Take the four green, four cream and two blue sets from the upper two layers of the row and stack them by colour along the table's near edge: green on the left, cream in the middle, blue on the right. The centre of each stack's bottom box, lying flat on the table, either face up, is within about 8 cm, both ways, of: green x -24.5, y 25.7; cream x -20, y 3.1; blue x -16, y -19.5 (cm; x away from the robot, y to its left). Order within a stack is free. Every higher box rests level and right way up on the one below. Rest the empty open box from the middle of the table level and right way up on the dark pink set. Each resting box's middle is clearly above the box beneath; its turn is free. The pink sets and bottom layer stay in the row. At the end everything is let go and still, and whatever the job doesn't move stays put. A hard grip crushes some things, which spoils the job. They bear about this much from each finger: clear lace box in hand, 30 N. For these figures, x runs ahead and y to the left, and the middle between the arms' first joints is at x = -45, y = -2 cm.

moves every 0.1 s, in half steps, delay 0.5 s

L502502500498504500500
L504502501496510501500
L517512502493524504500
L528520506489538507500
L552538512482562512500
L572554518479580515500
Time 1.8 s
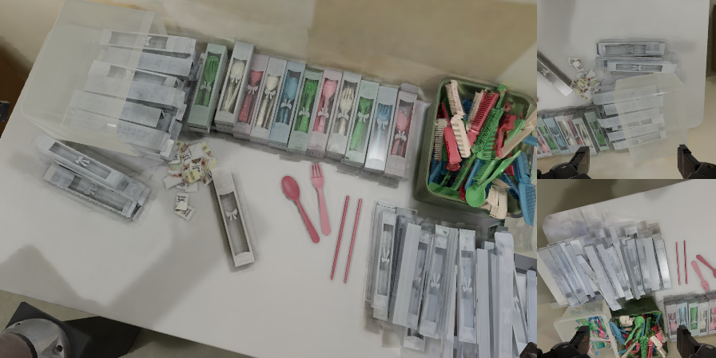C574 R575616236518590541411497545087 L408614313519589541409500541088

L595578527477606524500
L610598531474624529500
L621620541478646536464
L626638546483662539464
L626654554489676542464
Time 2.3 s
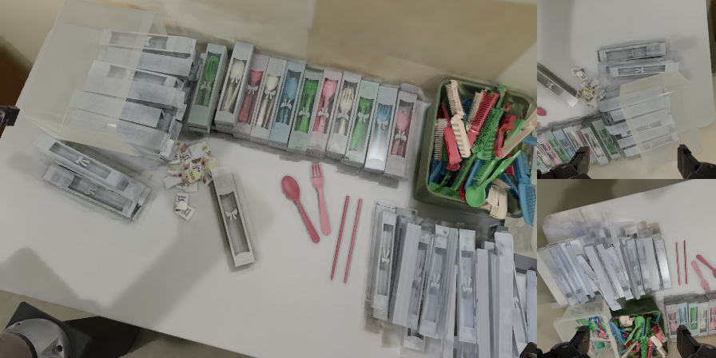C574 R575616236518590541411497545087 L411617314522592534416500554088

L625666559497688540490
L618674565504692536478
L616678571509696529493
L609678577511692520500
L605676580510688514500
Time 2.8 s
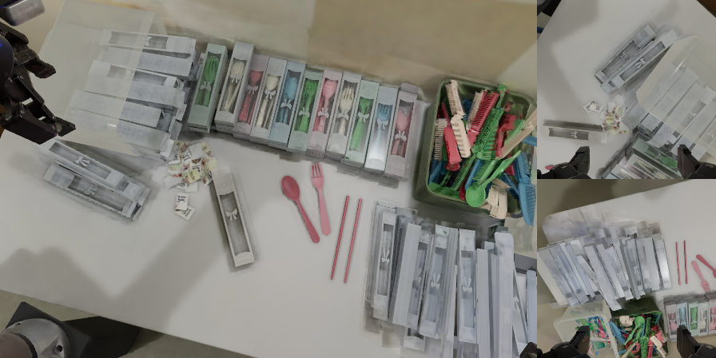C574 R575616236518590541411497545087 L427632319519598508468499595081

L595666578508676508500
L583658575505666505500
L567638564503644503500
L552620554500624502500
L535592537500596500500
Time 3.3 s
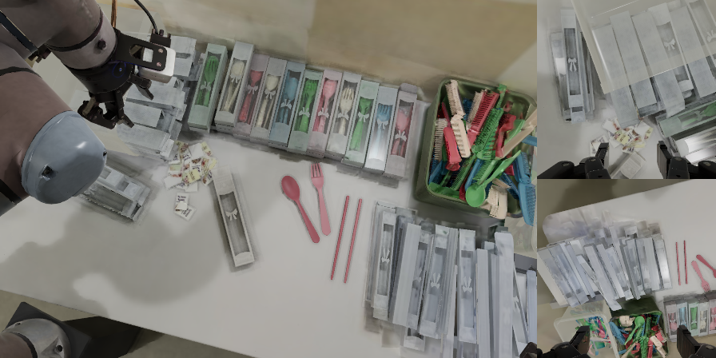C574 R575616236518590541411497545087 L444657329504600499561499580052

L524572525500576500500
L514548515500550500500
L506532509500532500500
L501520504500518500500
L500512502500510500500
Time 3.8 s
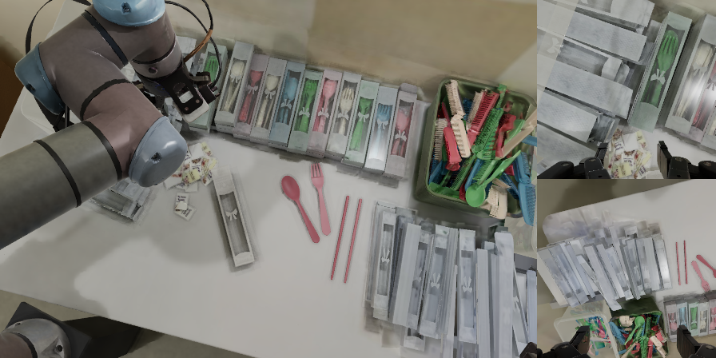C574 R575616236518590541411497545087 L456679339500600500599500510052

L500506502
L500504502
hold
hold
hold
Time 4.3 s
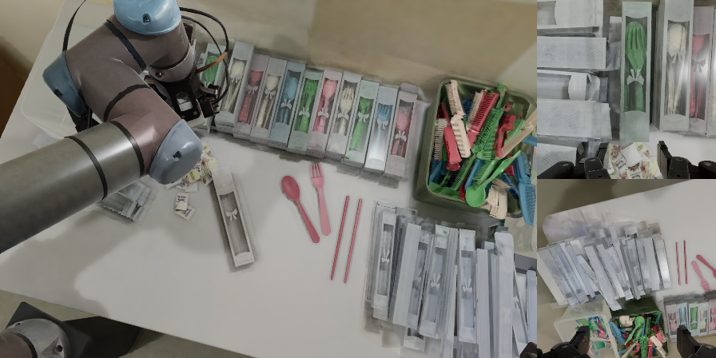C574 R575616236518590541411497545087 L458686342500600500599500483052

hold
hold
L501506498
L503514495
L504534491
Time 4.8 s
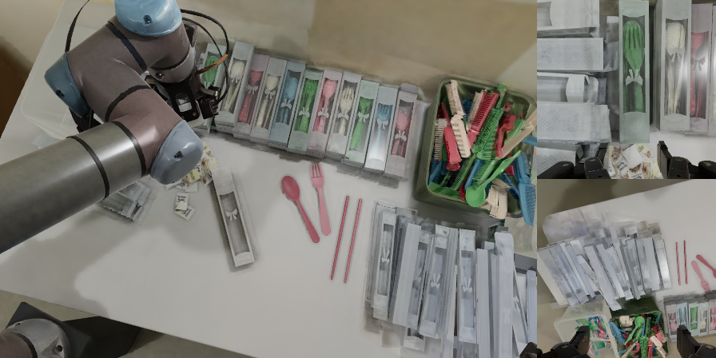C574 R575616236518590541411497545087 L458687342500600500598500481052

L505554486
L505568486
L504578491
L503568497
L502556501
L502536501
L502522501
L500512502
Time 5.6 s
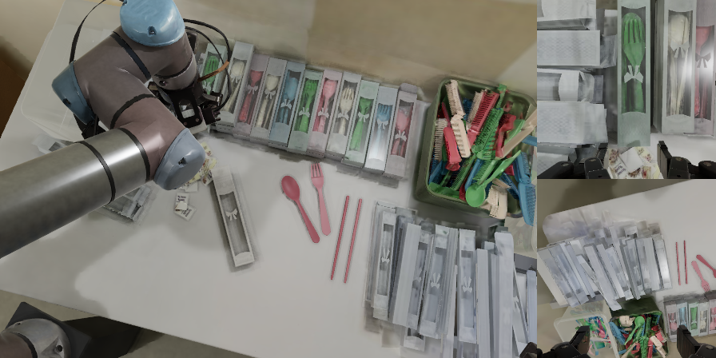C574 R575616236518590541411497545087 L459693341500600500598500482052

L500506500
L500504500500502500478
L500502500500502500478
L500502500500502500478
hold
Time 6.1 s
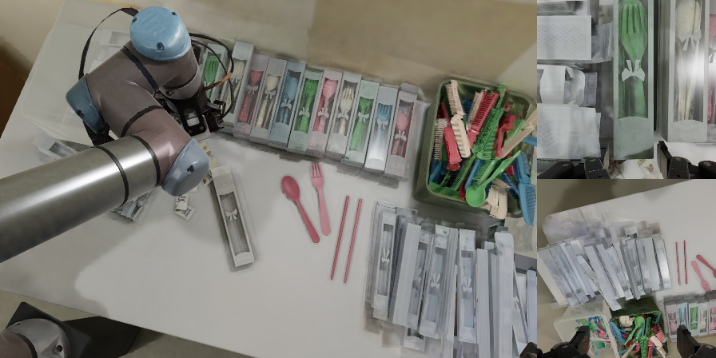C574 R575616236518590541411497545087 L459700341500600500598500482052

L500500498500500500491
L500500498500500500493
L499480496500500500493
L499460494500500500493
L496430484
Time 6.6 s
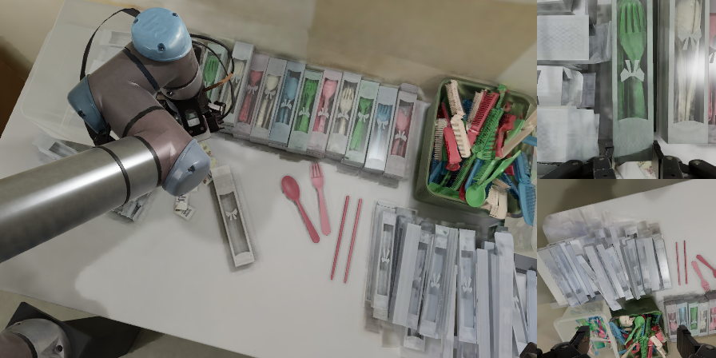C574 R575616236518590541411497545087 L459701341500600500598500481038

L497402478500502500490
L490404451500512500490
L487414427500522500490
L470440392500540500490
L455462363500554500490
L424478345500572500490
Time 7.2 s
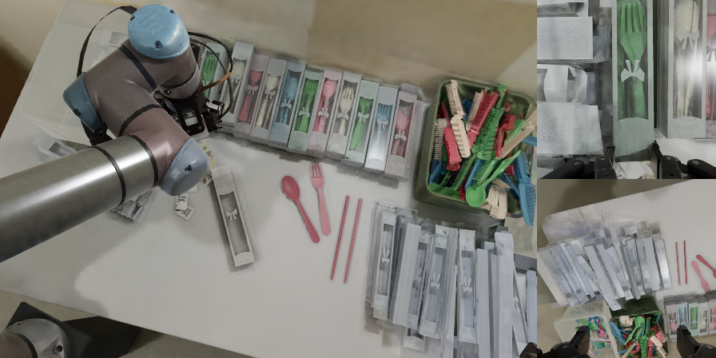C574 R575616236518590541411497545087 L459697340500600500598500481037

L397488335500586500490
L360494336500600500490
L334498338500610498490
L312500341500618498490
L298502342500624498490
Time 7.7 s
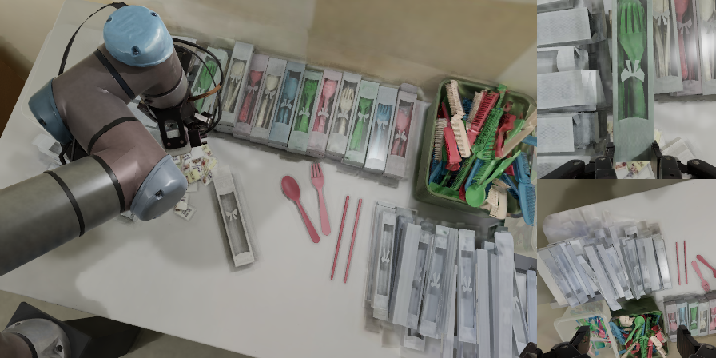C574 R575616236518590541411497545087 L455686328500600499594500467037

L291508346500624500490
L288514351502622500490
L293528372502612500490
L300540393500604500490
L328554426500588500490
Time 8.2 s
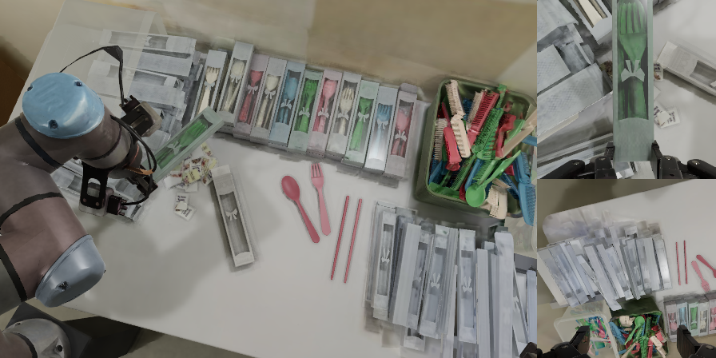C574 R575616236518590541411497545087 L434685304500600499565500424037

L353564453500576500490
L393566474500556500490
L425568487500542500490
L456558496500526500490
L475548498500516500490
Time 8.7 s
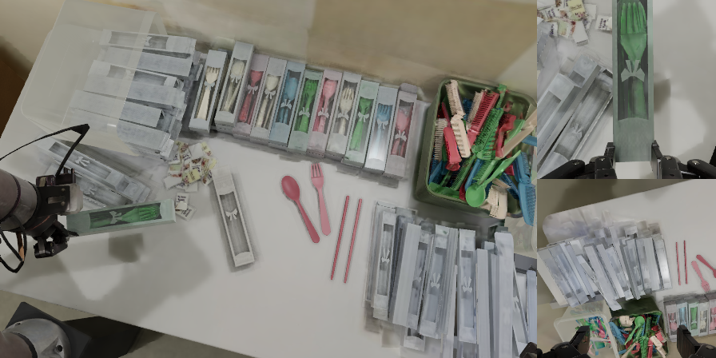C574 R575616236518590541411497545087 L403687283500600500509500400037

L487534499500508500490
L494520499
L498510500
L500504500
hold
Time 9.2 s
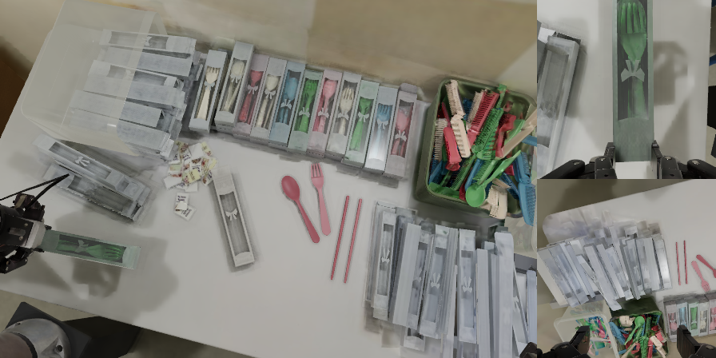C574 R575616236518590541411497545087 L387697279500600500480500402037

hold
hold
L499506496
L500510490
L498526484
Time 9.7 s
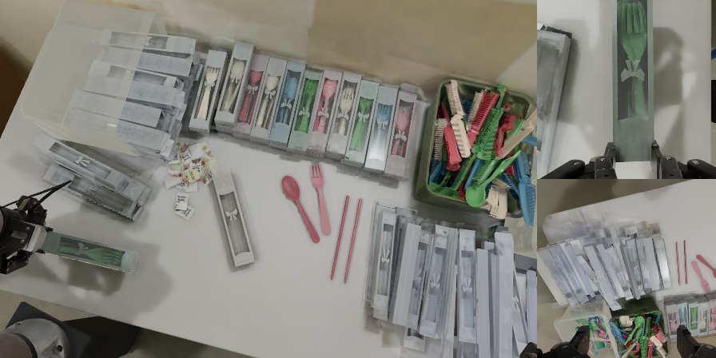C574 R575616236518590541411497545087 L386700279500600500478500403037

L497540480
L498550482
L497556488
L498548492
L499538496
L500524498
L500514498
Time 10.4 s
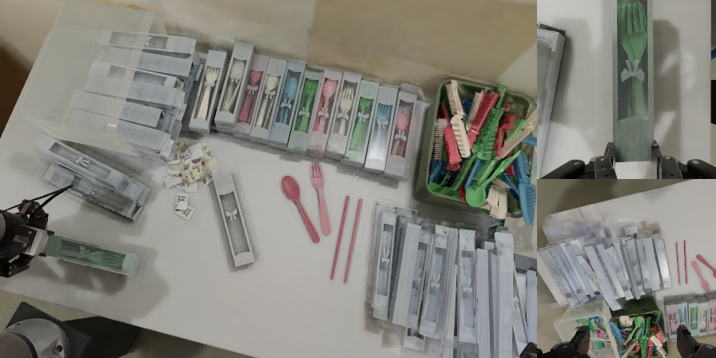C574 R575616236518590541411497545087 L386703277500600500478500402037

L500508500
hold
hold
hold
hold
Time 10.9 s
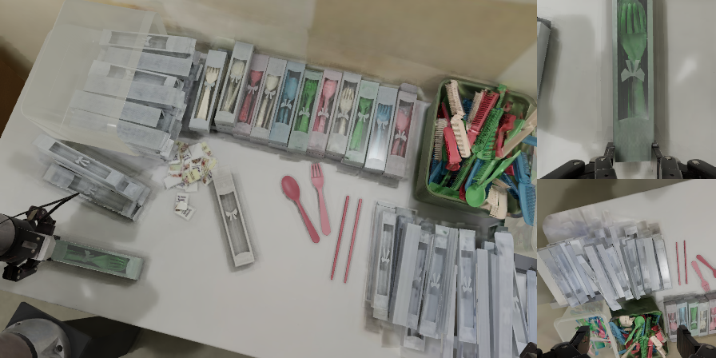C574 R575616236518590541411497545087 L385709276500600500478500402037

hold
hold
L500484500500502500518
L500468500500502500518
L504428499500498500518
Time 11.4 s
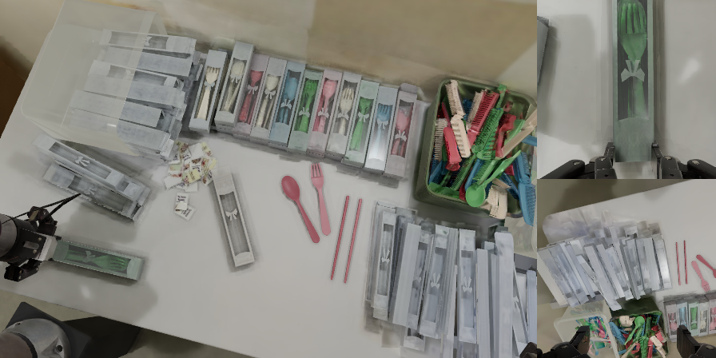C574 R575616236518590541411497545087 L385710276500600500478500402037

L508392498500494500518
L528368497502484500510
L547354497502476500500
L585378513502462500500
L616404530500452500500
L651438563500436500500
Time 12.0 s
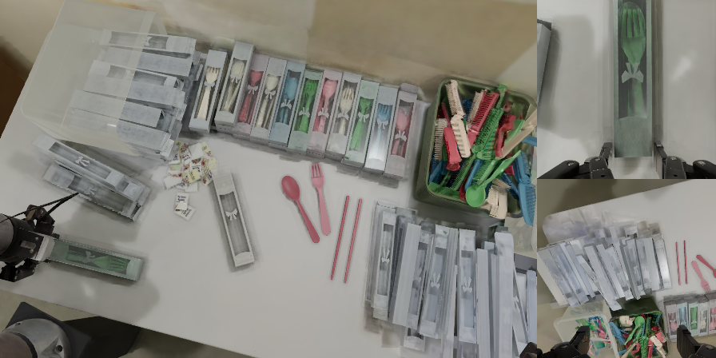C574 R575616236518590541411497545087 L385707276499600500478499403050

L674464592500424500500
L693482621500412500500
L704494641500402500500
L711500652500396500500
L712504659502390500500
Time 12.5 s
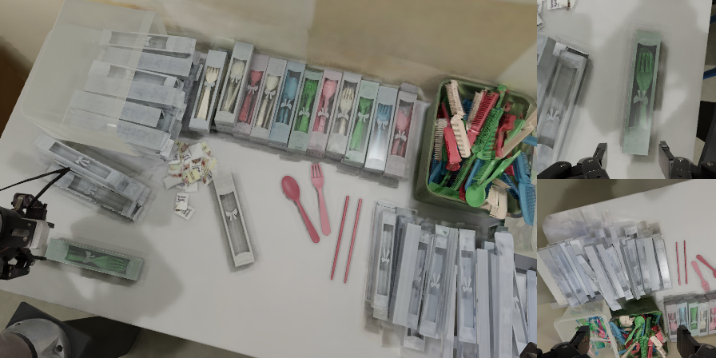C574 R575616236518590541411497545087 L395688277500600500492500400055

L715504663502388500500
L713504663502388500500
L709506664500394500500
L704506666500398498500
L683514666500408498500
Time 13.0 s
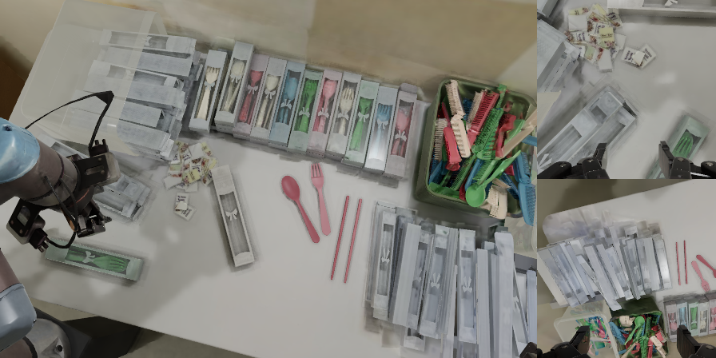C574 R575616236518590541411497545087 L423684295499600499537500407055

L660518665500416500500
L621528646500432500500
L588534629500444500500
L553538594500458500500
L530538567500470500500
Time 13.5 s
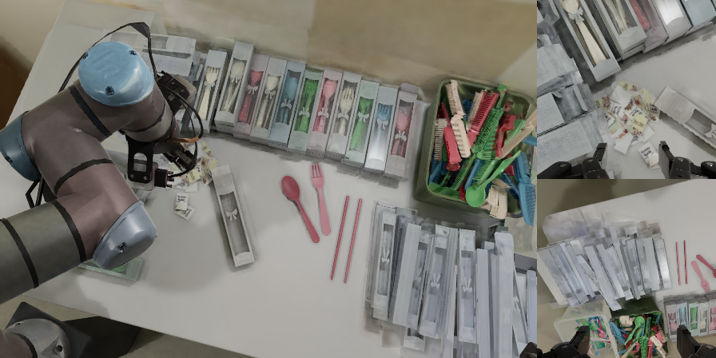C574 R575616236518590541411497545087 L454685319500600500581500442055

L516532541500482500500
L508526525500490500500
L503518514
L502512508
L501506504
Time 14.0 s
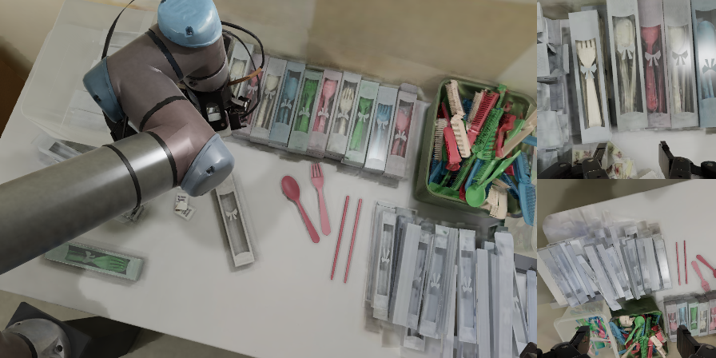C574 R575616236518590541411497545087 L472689340500600499596500473055

hold
hold
hold
hold
L500502502
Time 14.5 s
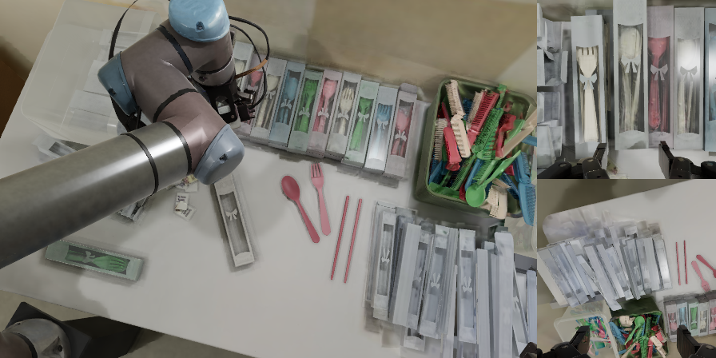C574 R575616236518590541411497545087 L474692343500600499598500478055

L500506502
L500522502
L498536500
L498550500
L498562499
L498554499
L498544499
L498528499
L498518499
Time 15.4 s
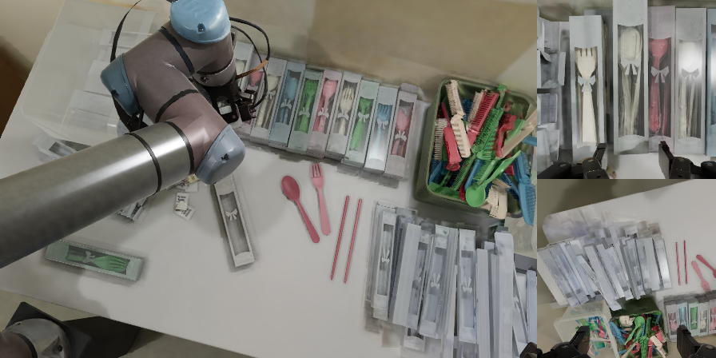C574 R575616236518590541411497545087 L474695344500600500598500479055

L498510499500500500475
L500504498500500500475
L499502496500500500475
hold
L499482494500500500488
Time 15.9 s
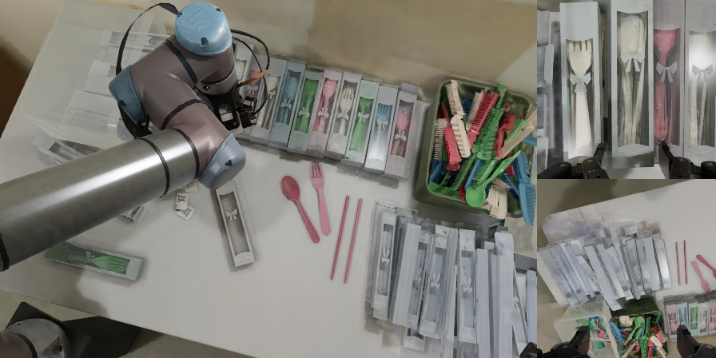C574 R575616236518590541411497545087 L474702344500600500598500479055

L498464492500500500492
L494436483500502500492
L492412473500506500492
L480416441500518500490
L469426411500532500490
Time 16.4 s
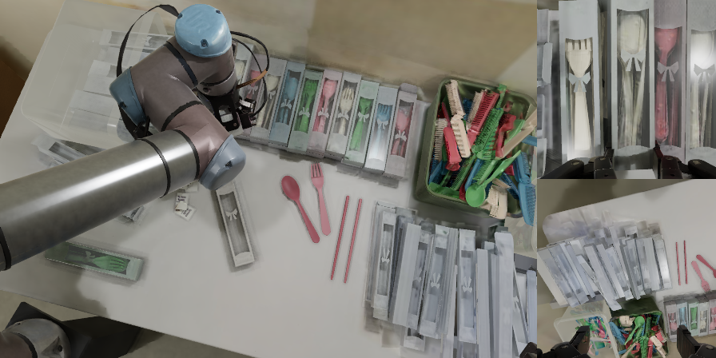C574 R575616236518590541411497545087 L474702344500600500598500479038

L450450366500554500490
L433470331500574500490
L423484305500596500490
L415492288502614500490
L411498279500630500490
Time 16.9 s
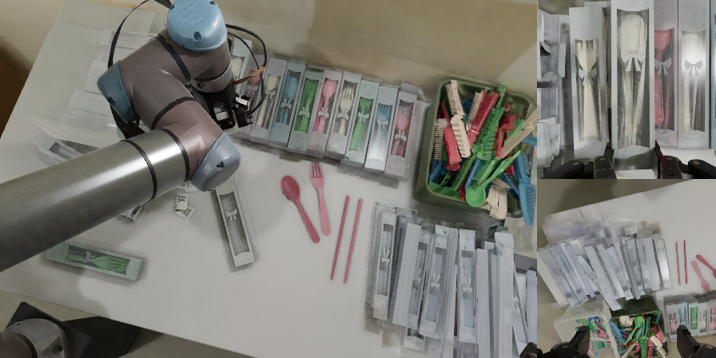C574 R575616236518590541411497545087 L472694341500600500597500477038

L409500273500640500490
L407510271500642500490
L407518271500642500490
L410532283500630500490
L415546296500620500490
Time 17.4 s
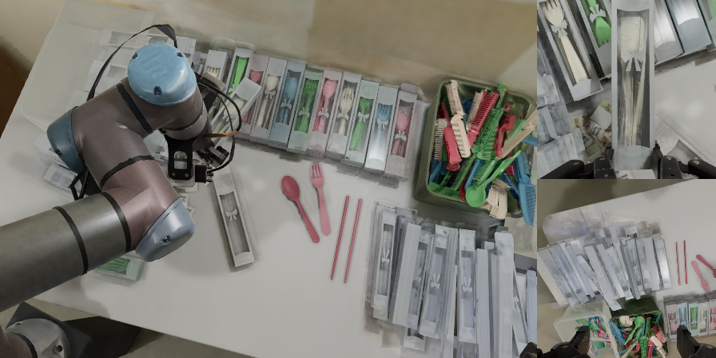C574 R575616236518590541411497545087 L463689316500600500580500440038

L430556334500598500490
L442562368500582500490
L461560413500556500490
L477556446500538500490
L487544470500522500490
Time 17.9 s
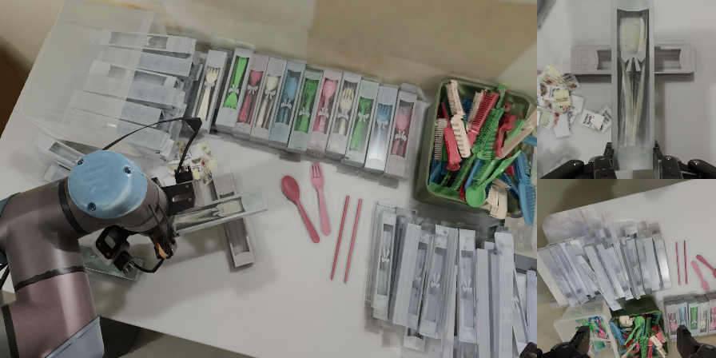C574 R575616236518590541411497545087 L449690281500600500521500402038

L494532483500512500490
L496520491500506500490
L499512496
L500506498
hold
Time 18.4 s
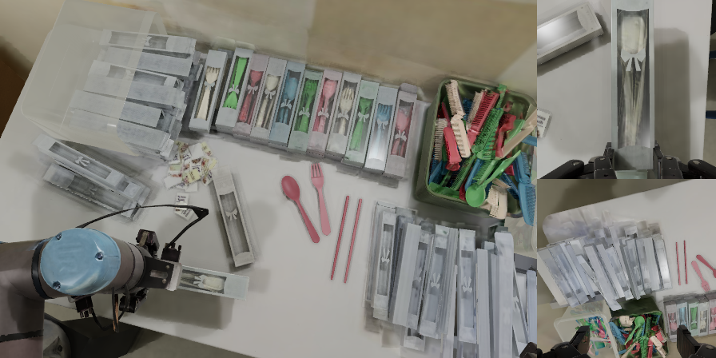C574 R575616236518590541411497545087 L442699263500600500482500402038

hold
hold
hold
L499504494
L499510488
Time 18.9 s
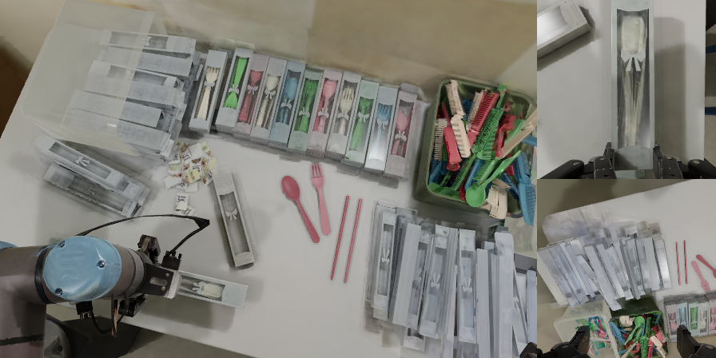C574 R575616236518590541411497545087 L441702262500600500479500402038

L497526480
L498540476
L499550480
L499556486
L498548492
L499538496
L500524498
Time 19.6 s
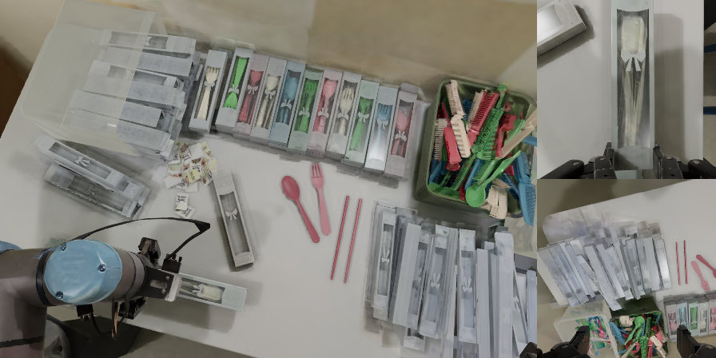C574 R575616236518590541411497545087 L441704260500600500478500402038

L500514500
L500506500
hold
hold
hold
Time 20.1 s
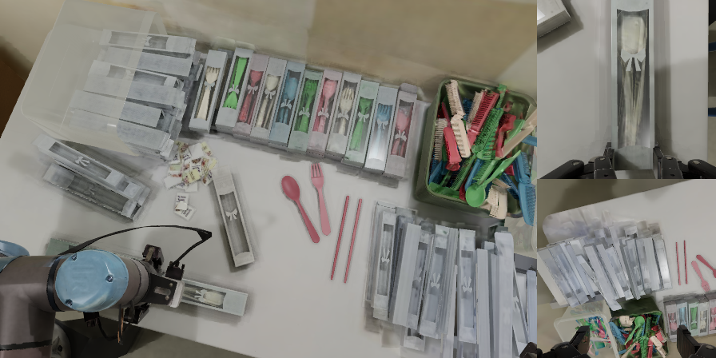C574 R575616236518590541411497545087 L441711258500600500478500402038

L500488500500500500517
L500474500500500500517
L503440505500496500517
L509410510500492498517
L524400533500478498509
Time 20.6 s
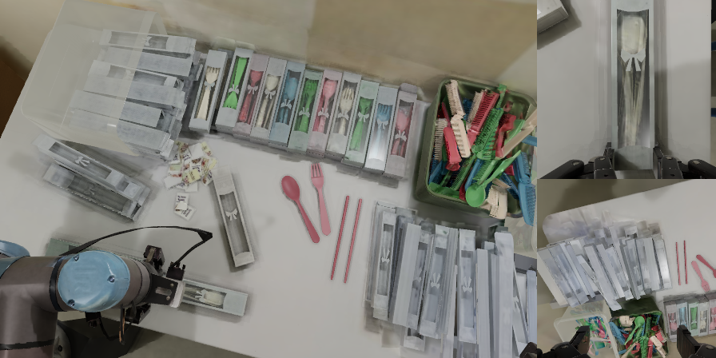C574 R575616236518590541411497545087 L441712258500600500478500402038

L538398557500464500500
L566422597500442500500
L589446631500426500500
L608470661500406500500
L624484684500390500500
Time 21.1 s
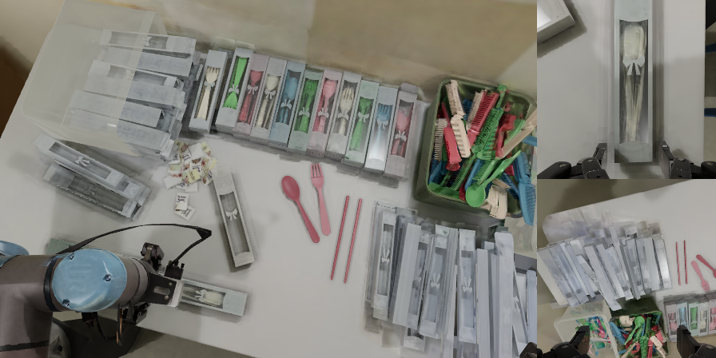C574 R575616236518590541411497545087 L441706259500600500479500402055

L631494699500378500500
L635498706500370500500
L638502710500368500500
L638502710500368500500
L634504703500376500500
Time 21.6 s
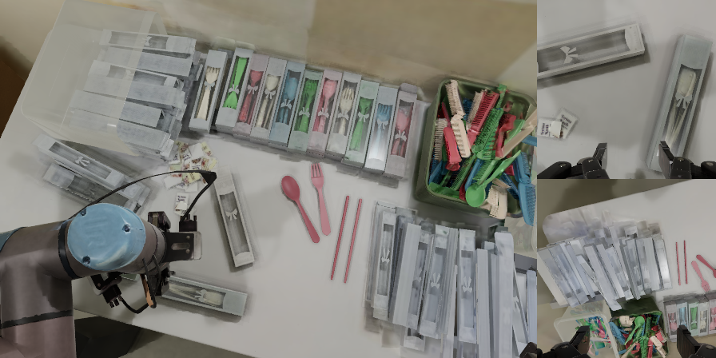C574 R575616236518590541411497545087 L452696273500600500510500401055

L629508696500384500500
L609510667500404500500
L591514643500418500500
L563514602500442500500
L541514568500458500500
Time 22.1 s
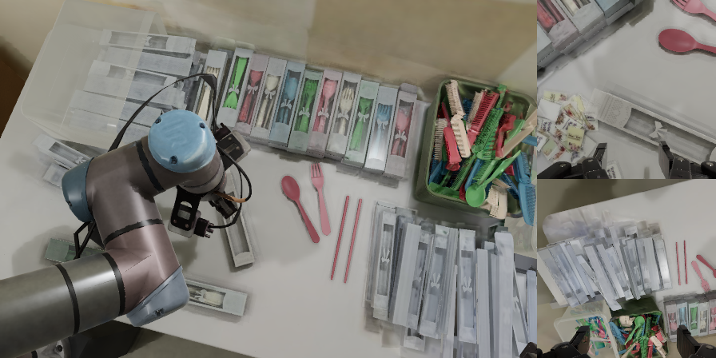C574 R575616236518590541411497545087 L472695303500600500569500428055

L524512542500474500500
L511510522500486500500
L505506513500492500500
L502504508
L501502504
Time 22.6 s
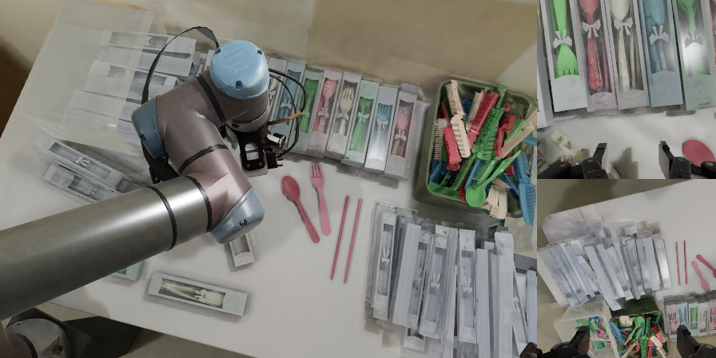C574 R575616236518590541411497545087 L488696326500600500595500469055

hold
hold
hold
L499502502
L500504502
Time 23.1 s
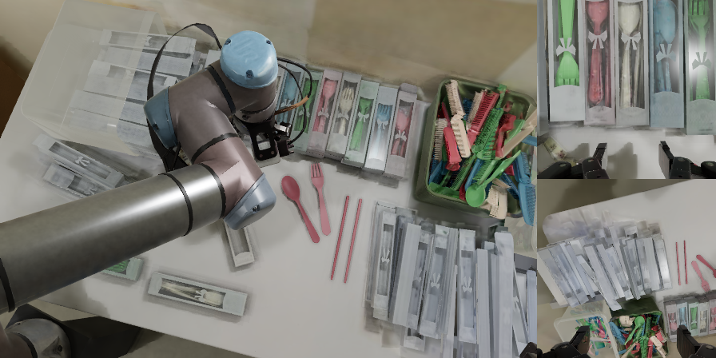C574 R575616236518590541411497545087 L491698330500600500597500477055

L500520502
L502536500
L500550500
L500562498
L500554502
L501544506
L501530514
L503518520
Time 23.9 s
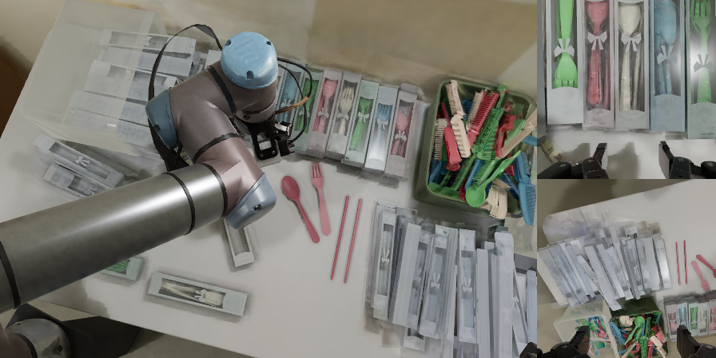C574 R575616236518590541411497545087 L491700330500600500597500478055

L503510522
L505504519
L503502514
L502502508
L501500504500500500475
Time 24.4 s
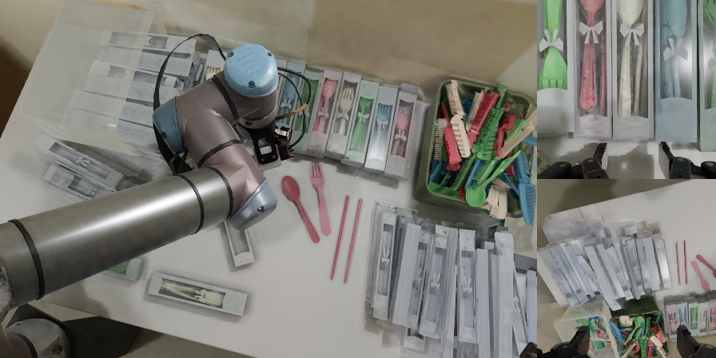C574 R575616236518590541411497545087 L491707331500600500597500478055

L500500502500500500475
L500500500500500500475
hold
L499480496500500500488
L499462494500500500492
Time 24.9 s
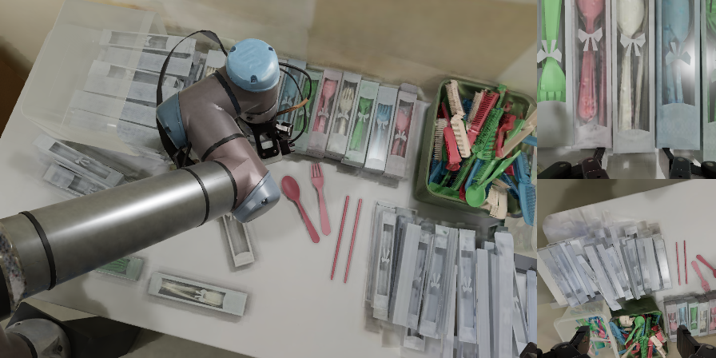C574 R575616236518590541411497545087 L492708334500600500597500478055

L490436486500502500492
L486410477500506500492
L463416449500522500490
L441428426500538500490
L408452390500566500490
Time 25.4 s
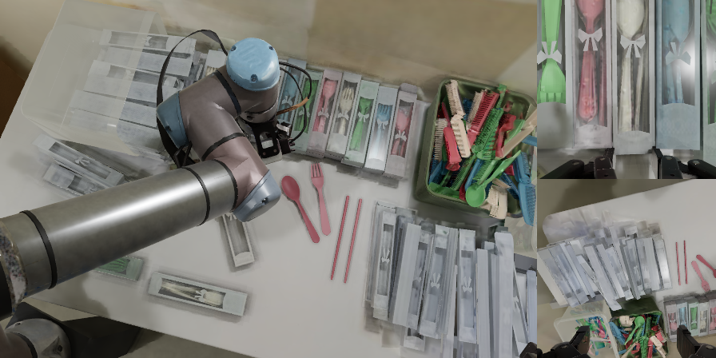C574 R575616236518590541411497545087 L492707334500600500597500478038

L383472363500588500490
L363484339500612500490
L352492325500630498490
L344496319500644498490
L339500314500652498490
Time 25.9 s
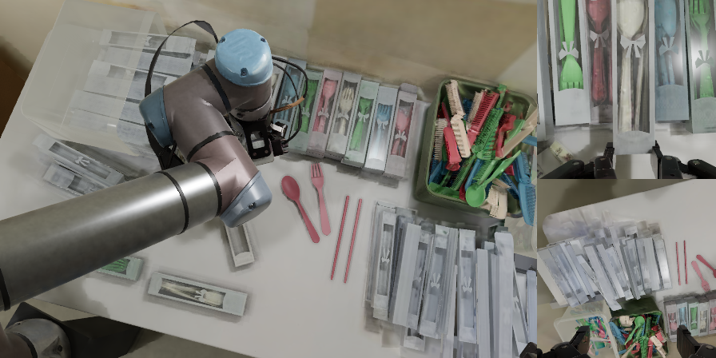C574 R575616236518590541411497545087 L487697329500600500595500470038

L342504320500650498490
L347508324500644498490
L368512350500626500490
L388516372500608500490
L419518410500580500490
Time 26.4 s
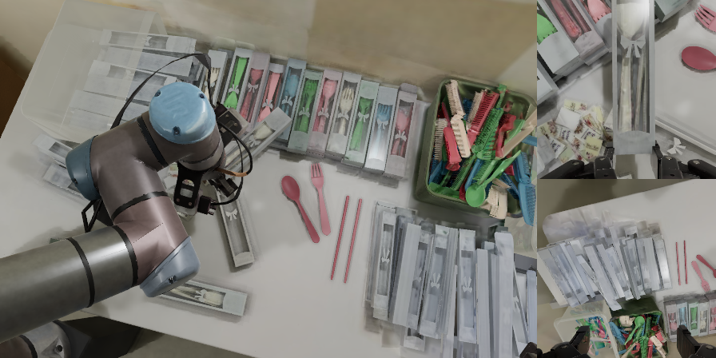C574 R575616236518590541411497545087 L467694306499600500563500422038

L446518439500556500490
L469516464500534500490
L483514479500520500490
L491510490500510500490
L497506495
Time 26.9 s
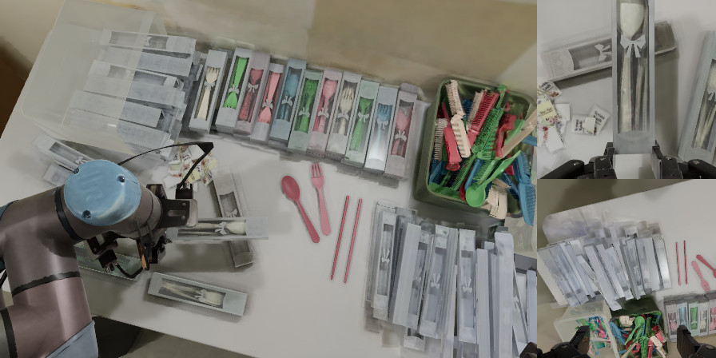C574 R575616236518590541411497545087 L446695281500600500498500400038

hold
hold
hold
hold
L497500488
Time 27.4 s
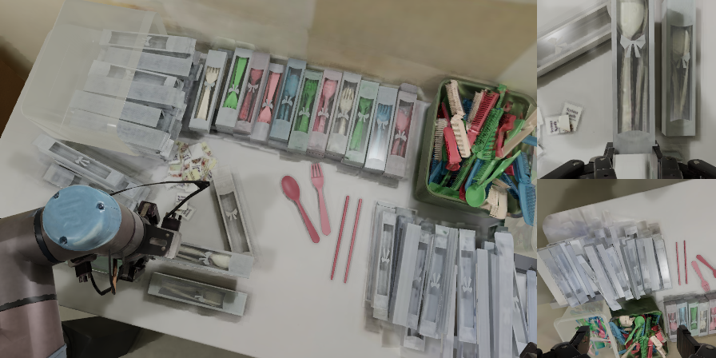C574 R575616236518590541411497545087 L441697276499600500479500402038

L495500479
L490502451
L483504428
L479518412
L478532407
L482546424
L484556442
L492552465
